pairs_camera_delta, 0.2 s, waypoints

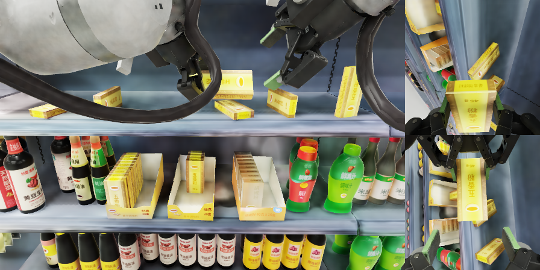R 117 -128 445, -46 35 82, 3 -91 41, 86. L 5 -107 508, 35 38 86, 3 -92 39, 56. Camera 520, 0 -93 -37

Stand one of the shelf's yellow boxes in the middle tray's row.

R: position x=-3 y=-6 z=+2 rotation rx=+0.9 ry=-0.7 rz=-0.5 | L: position x=-6 y=-3 z=-4 rotation rx=-0.3 ry=-1.2 rz=-0.5 grip=-14
